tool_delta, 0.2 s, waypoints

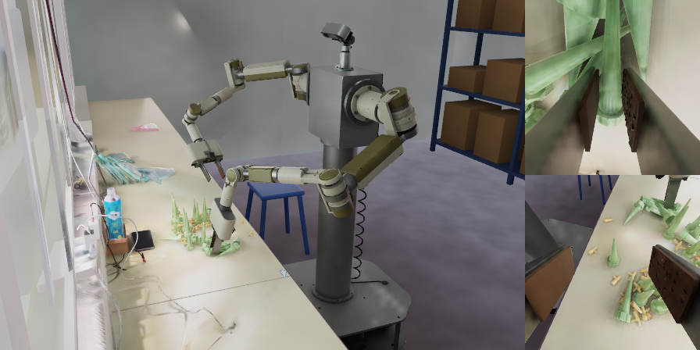R -195 708 1925, 44 64 -63, -82 -1 -58, 62. L -172 860 1588, -24 97 9, 35 17 -92, 17. Camera 888, 0 34 94, 100 0 0

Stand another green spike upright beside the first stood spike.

R497501498500500500501 L500500500500500500493
